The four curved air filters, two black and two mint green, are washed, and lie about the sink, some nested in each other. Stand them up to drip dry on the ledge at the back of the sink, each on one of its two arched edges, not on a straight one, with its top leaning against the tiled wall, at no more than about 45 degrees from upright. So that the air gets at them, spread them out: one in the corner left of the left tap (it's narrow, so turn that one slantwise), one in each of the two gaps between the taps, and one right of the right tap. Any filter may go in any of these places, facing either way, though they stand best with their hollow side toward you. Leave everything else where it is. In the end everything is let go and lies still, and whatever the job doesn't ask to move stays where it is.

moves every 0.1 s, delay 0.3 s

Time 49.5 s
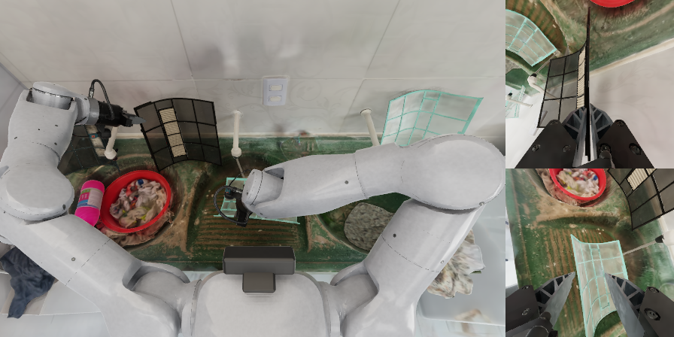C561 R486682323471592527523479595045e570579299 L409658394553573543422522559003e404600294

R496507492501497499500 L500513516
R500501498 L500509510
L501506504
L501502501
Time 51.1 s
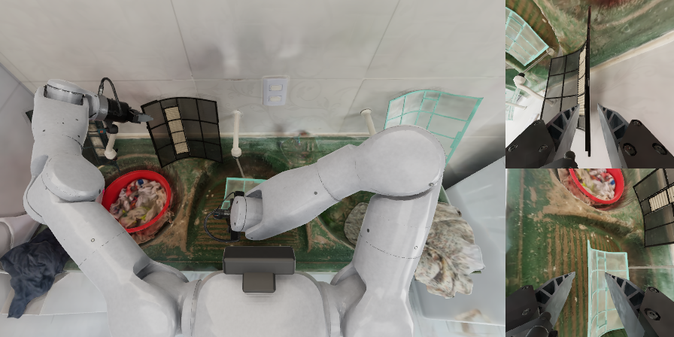C561 R480694319469590531510470595045e557583305 L409663402553573542423522560031e408607303

R495516505e484506505 L483479488
R495515506 L481476486
R497509504500500499460 L481478488
R499504502500500500460 L483481489
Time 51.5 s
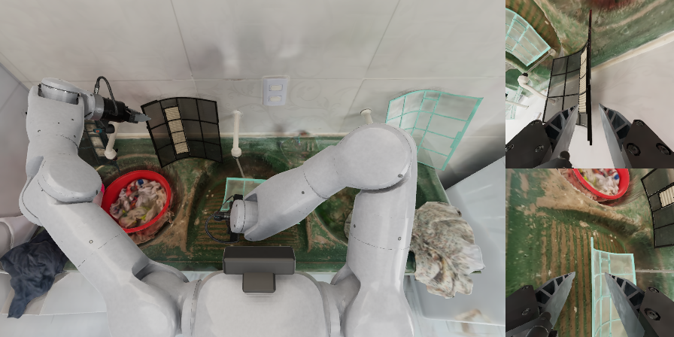C561 R478702321469590531509470595045e552587309 L407659399554573541424522560031e407606302

R499501502501500500469 L490489494
R500501502500501500489 L495496498
L498500499
L498500499
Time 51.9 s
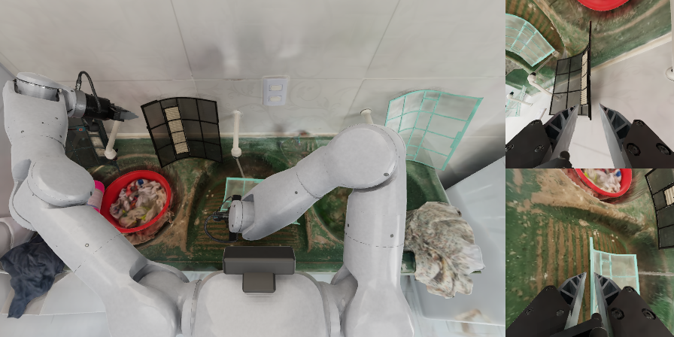C561 R477704322469590532509469595005e550588310 L401651395554573542423522560031e406604300

L498500499
L498501499
hold
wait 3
R499495498500500498496
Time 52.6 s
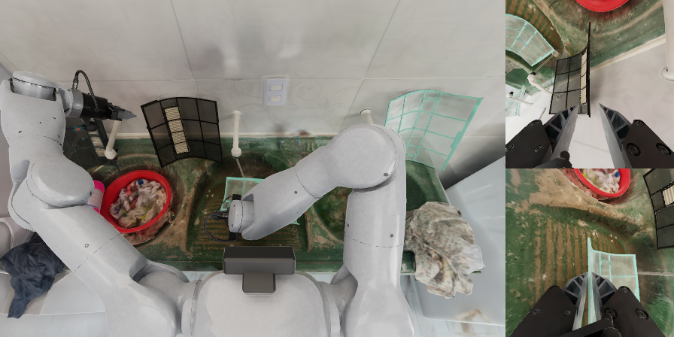C561 R477704322469590532509469595004e550588310 L401651395554573542423522560031e406604300

R497488497500499497496
R497482498500498496496
R498479501500498496497
R505474508499496492497
R511470513499494488497
R512468518500494487497
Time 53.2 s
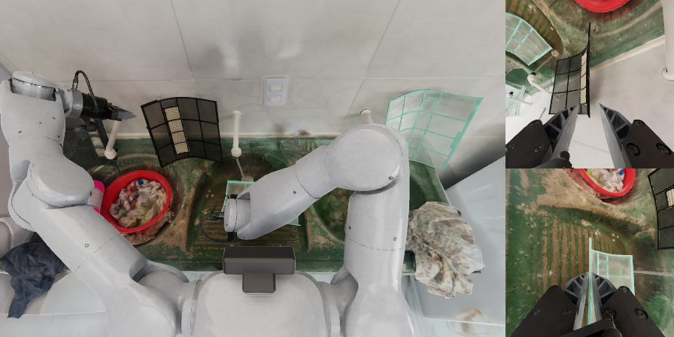C561 R477699320474592529505471596004e550584307 L401651395554573542423522560031e406604300

R512469516499494487497e495478476
R506480511500497494497e494484482
R501491510503499498497
R500498503
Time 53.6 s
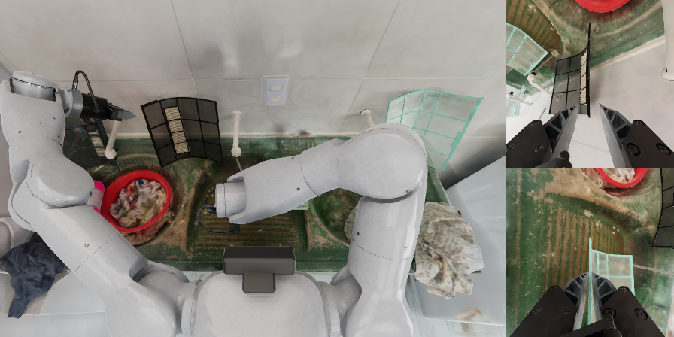C561 R483689322489597521490478597004e551579302 L401651395554573542423522560031e406604300

hold
R500499502
R499499502
R500499502
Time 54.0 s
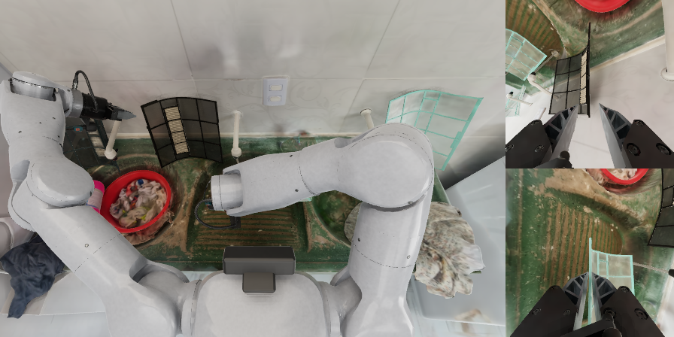C561 R483687325491597524489475596004e552576298 L401651395554573542423522560031e406604300

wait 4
R511494497499493506497
R522489494498485512497
R538487492497479513497
R545486493497475512497e576504473
R549488496498475509497e566505467
R550489501501475506497
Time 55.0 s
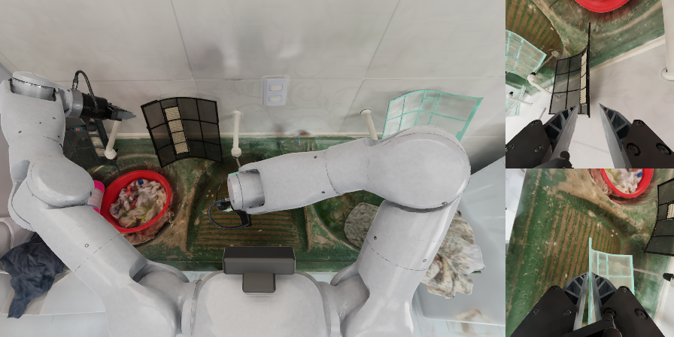C561 R491683323475595519471474592004e567576295 L401651395554573542423522560031e406604300

R549493503503475503497
R548496504504476502497
R547499504506476502497
R547501506508476502497
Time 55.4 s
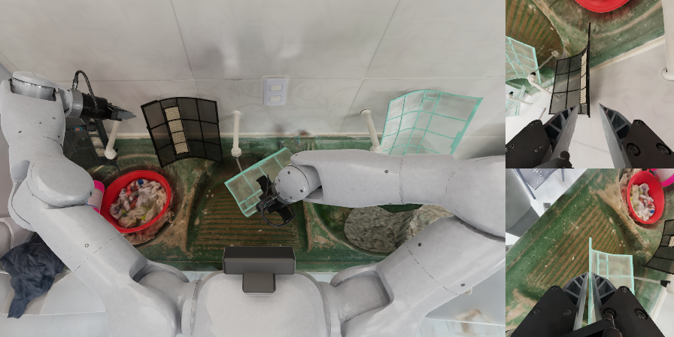C561 R510680322463593506439470573004e590580284 L401651395554573542423522560031e406604300

R547503507510477503497
R547504508512477504497
R546505509517478505497e543551457
R544505511522480507497e544576447
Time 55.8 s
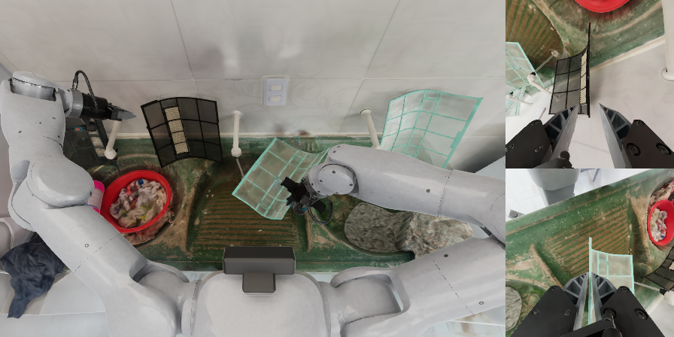C561 R531681323461592502416464541004e606590272 L401651395554573542423522560031e406604300

R536502515526483509497
R525498521530485511497
R526498533536486507497e500503460
R531501540538487504497e498500470
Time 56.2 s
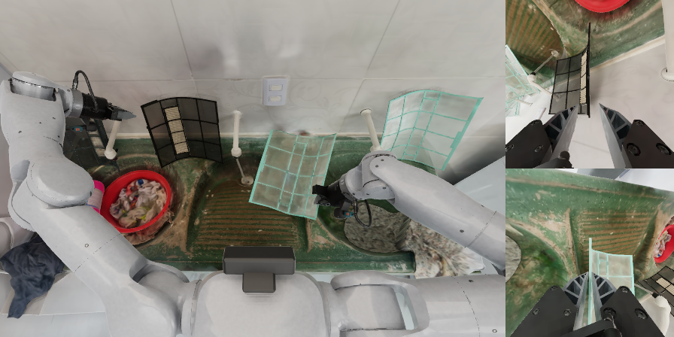C561 R550685327455588514411454505004e619607256 L401651395554573542423522560031e406604300

R528506546536487501497e502510488
R523511547532488500497
R514515543524490499497
R508517537516492499497
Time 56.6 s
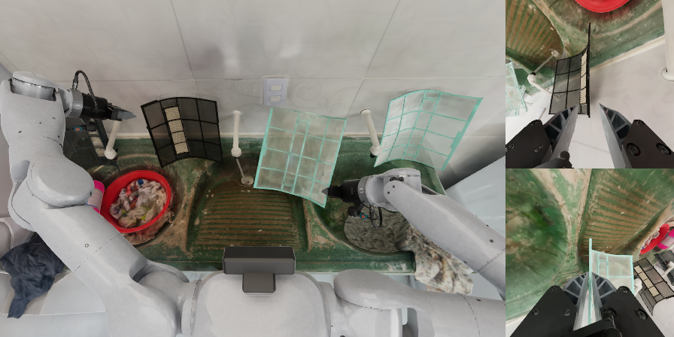C561 R559686341447573543415456469004e621615247 L401651395554573542423522560031e406604300

R504517532513493500497
R504517530511494500497
R502517525508496499497
R500515524506497500497
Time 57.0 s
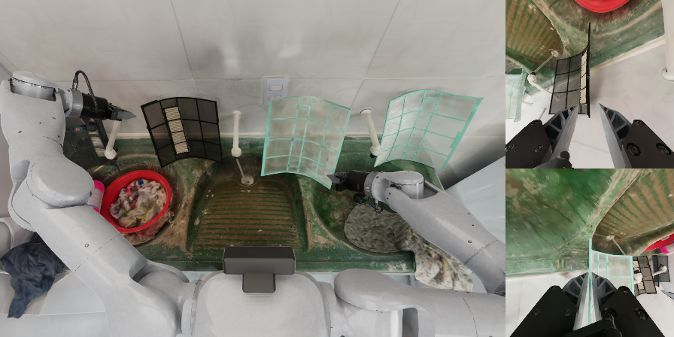C561 R565691358442560555420472447004e623625251 L401651395554573542423522560031e406604300

R498513520503498501497
R498511518
R497509517
R497509517
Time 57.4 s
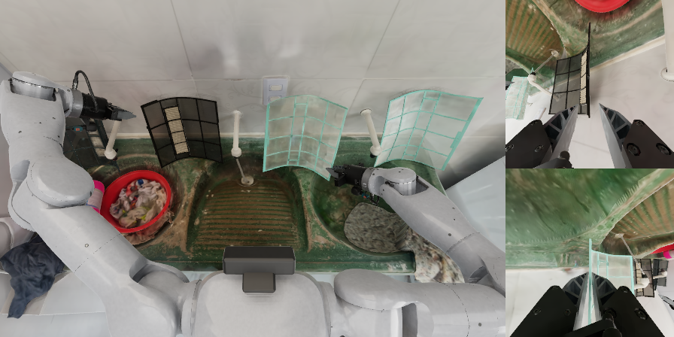C561 R567698367441556558422478441004e623636258 L401651395554573542423522560031e406604300

R497509517
R497509517
R498505510
R497501504
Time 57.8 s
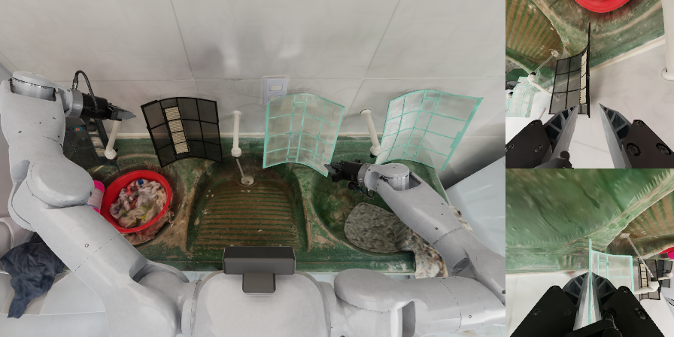C561 R567702373441556558422478441004e621643262 L401651395554573542423522560031e406604300

hold
hold
hold
hold
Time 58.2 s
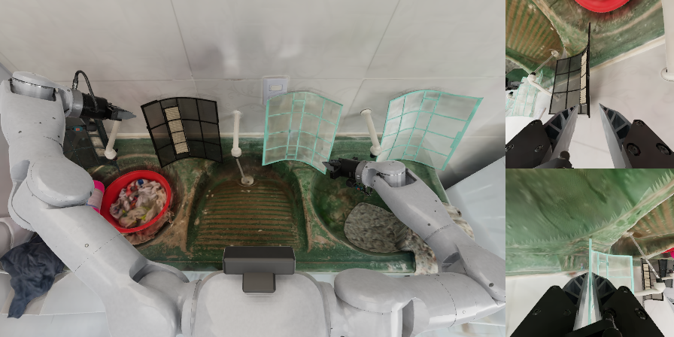C561 R566703376440556558422478441004e620646265 L401651395554573542423522560031e406604299

R500500500500499500529 L500500487500500500515
R501499499500500500529 L500500474500500500515
R501499499500500500521 L502496466501501499509
L503495465
R507505488 L503496466
